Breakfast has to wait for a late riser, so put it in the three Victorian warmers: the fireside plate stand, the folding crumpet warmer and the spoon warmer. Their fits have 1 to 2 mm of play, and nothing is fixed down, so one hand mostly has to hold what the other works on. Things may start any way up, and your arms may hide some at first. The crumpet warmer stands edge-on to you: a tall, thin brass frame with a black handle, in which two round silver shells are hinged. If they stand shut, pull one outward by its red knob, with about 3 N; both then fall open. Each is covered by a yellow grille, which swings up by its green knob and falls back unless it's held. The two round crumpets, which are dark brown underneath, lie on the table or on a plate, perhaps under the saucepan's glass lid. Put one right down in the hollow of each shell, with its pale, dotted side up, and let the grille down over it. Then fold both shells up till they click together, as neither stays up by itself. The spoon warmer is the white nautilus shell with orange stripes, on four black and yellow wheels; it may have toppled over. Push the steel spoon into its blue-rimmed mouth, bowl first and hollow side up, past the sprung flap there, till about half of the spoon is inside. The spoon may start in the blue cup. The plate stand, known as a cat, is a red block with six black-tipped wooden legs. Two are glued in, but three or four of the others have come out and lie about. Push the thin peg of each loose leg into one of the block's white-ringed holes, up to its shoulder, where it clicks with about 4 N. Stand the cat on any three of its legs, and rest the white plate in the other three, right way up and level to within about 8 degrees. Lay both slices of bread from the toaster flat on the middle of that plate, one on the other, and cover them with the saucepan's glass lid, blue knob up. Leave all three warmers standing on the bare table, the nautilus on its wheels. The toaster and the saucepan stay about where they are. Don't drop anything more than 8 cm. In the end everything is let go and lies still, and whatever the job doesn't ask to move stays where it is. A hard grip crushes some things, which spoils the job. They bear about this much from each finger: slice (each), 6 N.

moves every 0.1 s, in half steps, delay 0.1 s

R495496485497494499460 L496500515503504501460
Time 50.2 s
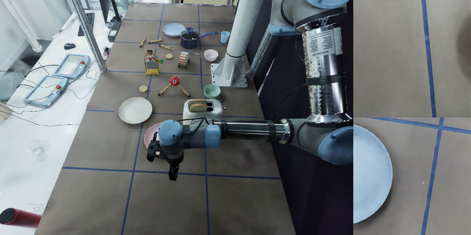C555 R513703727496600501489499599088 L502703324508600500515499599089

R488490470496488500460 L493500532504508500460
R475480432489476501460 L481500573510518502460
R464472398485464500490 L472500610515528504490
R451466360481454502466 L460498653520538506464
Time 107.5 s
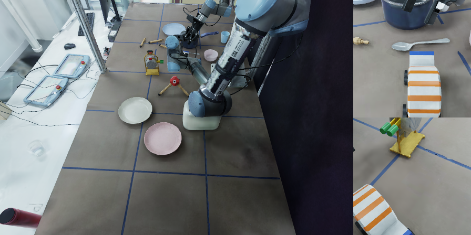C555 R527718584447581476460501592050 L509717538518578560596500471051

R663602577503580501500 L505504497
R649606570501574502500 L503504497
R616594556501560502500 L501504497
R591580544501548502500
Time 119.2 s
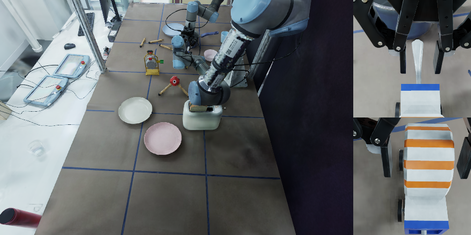C555 R524727579493599486404498529039 L517729559519578560596500470075

R471424527505530496500 L479430441
R435444537511560490500 L472428411494498501500
R405468542514584487500 L466430384490496502500
R381492548518602487500 L459446349480492505500
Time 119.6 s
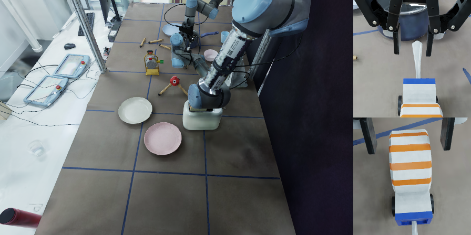C555 R519720582494599489410499544039 L515721552518579559596500471076

R365510551523614487500 L454462321474488505500
R357520553524620491500 L450474303469486505500
R353524555525624493500 L450482292466484507500
R352526555528624498500 L449486285465484505500
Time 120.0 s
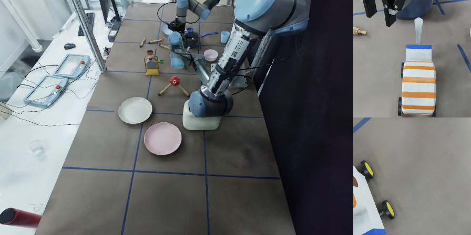C555 R503722588497600501440497580039 L509717531514585551597499475076

R352526555527624501500 L448488284463484506500
R352526555529624506500 L448488282463484506500
R352524555530624508500 L447488280462484504500
R350524556531624514500 L451490294464486503500
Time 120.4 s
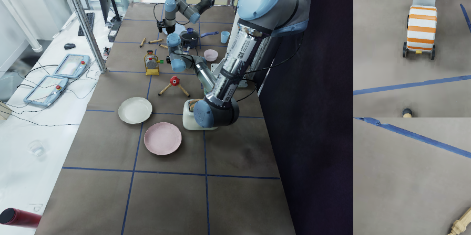C555 R486725594500599514487487598039 L503715505509592538598498482076

R350524556532624516500 L454490305466486503500
R350524556534622522500 L464492342472488502500
R350524556533622524500 L472494374478490501500
R349524555536620530500 L481496416486494502500
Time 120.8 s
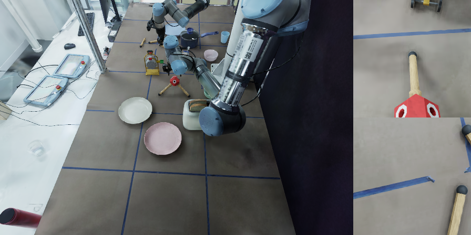C555 R468729600504596526538475589039 L498714484506596526599497487076

R349524555537618532500 L488496446492496502500
R350524556536618536500 L493498470
R352524555538616540500 L494498483
R352524555540614543500 L496500491
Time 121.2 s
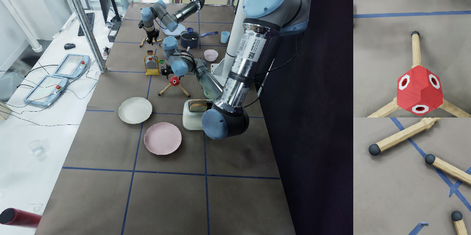C555 R450732607507592538578471555039 L497714478506597523599497489076

R352524555540612548500 L497500493
R357522553541606550500 L497500495
R361520551539602550500
R386516544534584544500
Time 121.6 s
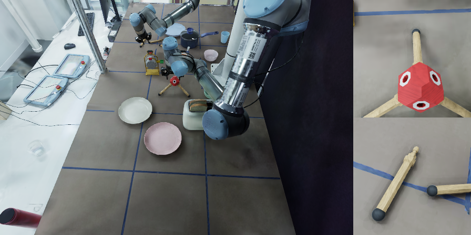C555 R433736613510586549598483510039 L497714477505597523599497489076

R407510537528568538500
R437504527518544525500
R462500518512528516500
R478498510506514508500
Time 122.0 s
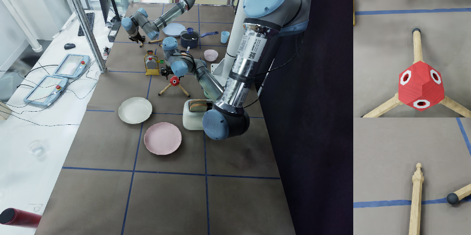C555 R423738617512582556598497482039 L496714477505597523599497489076

R487496506503508505500
R493496503
R495496503
R496496502
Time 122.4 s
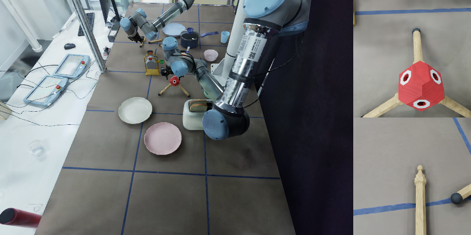C555 R422738617512582556598500479039 L496714477505597523599497489076

R496498502
hold
hold
hold
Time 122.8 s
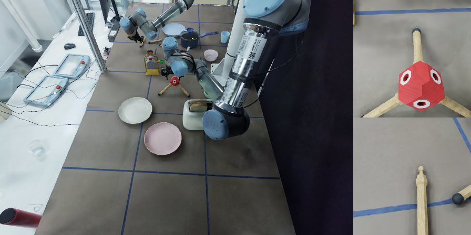C555 R421737617512582556598500479039 L496714477505597523599497489076

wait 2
R504508514 L502508514500500500510
R508514527 L505516529502498499510
R515530557 L508532547504496498510
R519542584 L512548563504496500510
R523550597 L511556561
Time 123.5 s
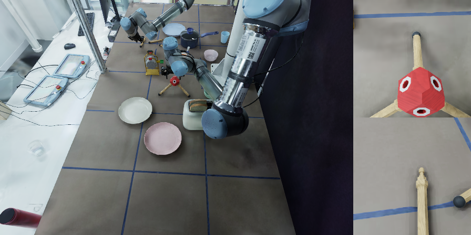C555 R422739621512582556598500479039 L497716481505597524599497490086

R523554602 L509562558
R520552586 L508560545502498499500
R517548569 L505560535
R512540550 L505554524
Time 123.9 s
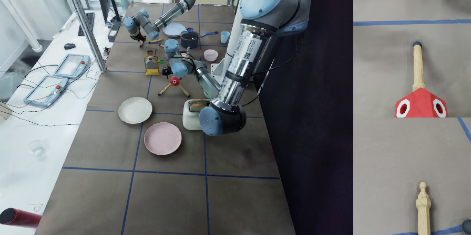C555 R424746632512582556598500479039 L498723488505597525600497491086

R508532536 L504550518
R506528528 L501546513
R506526523 L502542510
R506520517 L501530506
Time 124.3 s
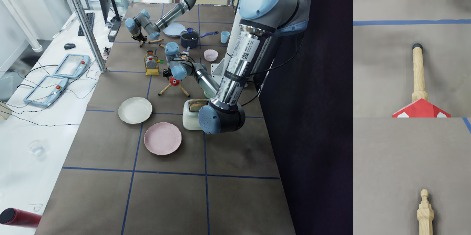C555 R425749636512582556598500479039 L499729490505597526600497491086

R506516513 L500520504
R506510508 L499512503
R504508505 L500506500
R505506502
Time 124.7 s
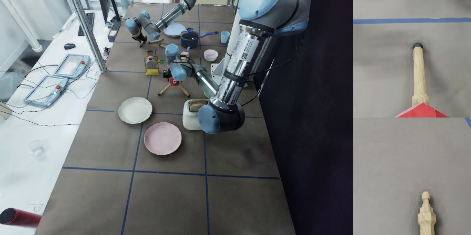C555 R425750637512582556598500479039 L499731490505597526600497491086

R504504500
R504502498
hold
hold
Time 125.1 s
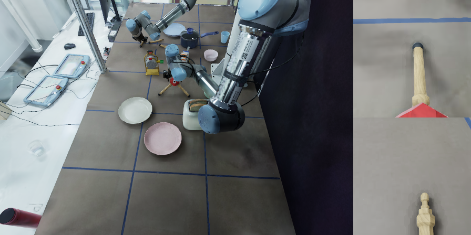C555 R426751638512582556598500479039 L499731490505597526600497491086

hold
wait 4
R498500501500500500460 L500500500500500500460
R498500501500500500460 L500500500500500500460
R498500501500500500460 L500500500500500500460
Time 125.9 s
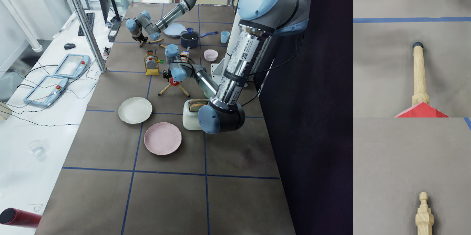C555 R426751638512582556598500479039 L499731490505597525600497491086

hold
R497500499500500500473 L500500500500500500460
R499498498500500500485 L500500500500500500460
R500484500500500500485 L500488500500500500460
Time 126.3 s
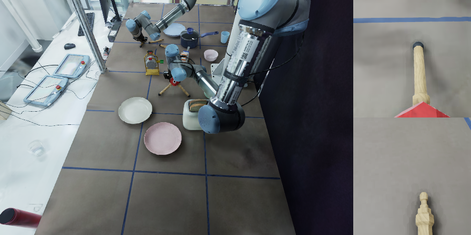C555 R426751638512582556598500479015 L499731490505597525600497491065

R500468500500500500485 L500476500500500500460
R499432498 L501446502
R501400502499500498490 L501416502501502502490
R506360489492498493490 L510404517508524516490
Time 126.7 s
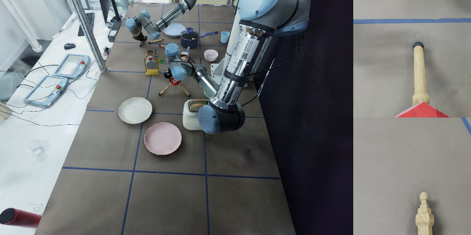C555 R425746637512582556598500479015 L499728490505597525600497491065

R510328478486496489490 L522400534513546529490
R516308459479494483490 L522414567524568542490
R523296445474494481490 L521430594533584548490
R530296427470492479490 L522436615543592555490
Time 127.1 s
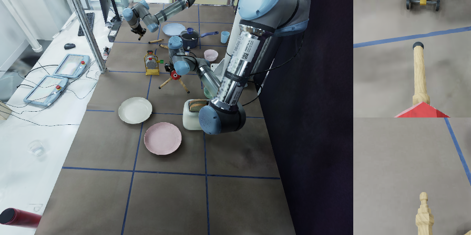C555 R426726633515585551598493481015 L501717495499595531596510472065

R537298413468490478490 L523436626550596556490
R543306392465488477490 L527430631556594560490
R548314374460486476490 L530428632559592561490
R554330356458486475490 L528424641563588565490
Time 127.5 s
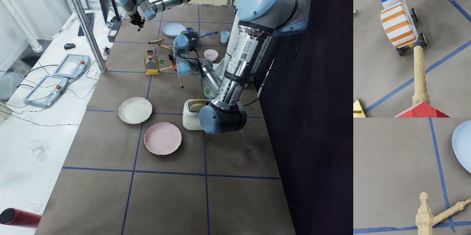C555 R431702621522589540597482487015 L504710510495585552573539443065

R561346342456484476490 L523424650565586569490
R569368325452484476490 L502440667560574572490
R575388313450482477490 L482456680554564574490
R581418304445480477490 L452484687541546569490
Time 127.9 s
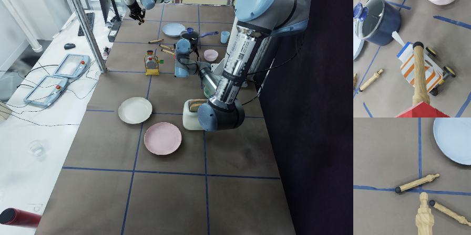C555 R438685602529592524595470498015 L505702529495567574536570438065

R585440298443480476490 L429508689528530566490
R589476293436476477490 L408530686515516561490
R594508289433474478490 L393546682505504559490
R590546313429474480490 L378554675496498559490
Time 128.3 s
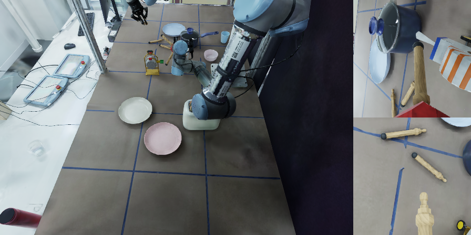C555 R448679578537593504592463515015 L496704551487556581508583444065

R583578336428474483490 L372558672491494561490
R563588398443480487490 L362554663487494572490
R546590452460486490490 L357548657483496583490
R532578492475492494490 L352540624480500591490
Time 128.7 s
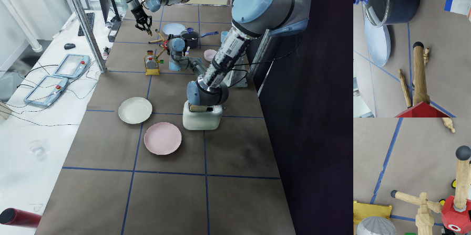C555 R456687560544588483587464534015 L480712571470554579487580441065

R521566517488496497490 L352536590477504594490
R514548520495498498490 L373528554481504582490
R509532515 L394522527481504568490
R507518510 L427514514488502545490
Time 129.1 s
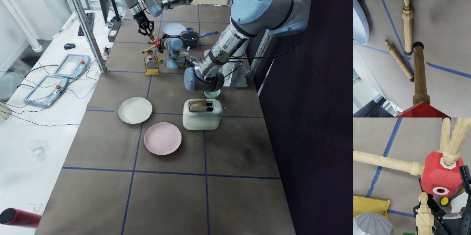C555 R458694561545587479586465537015 L464716581453546575460564435065

R504510505 L454506506491502528490
R503506503 L476500505496502515490
R503504501 L486496502499500507490
L492494502
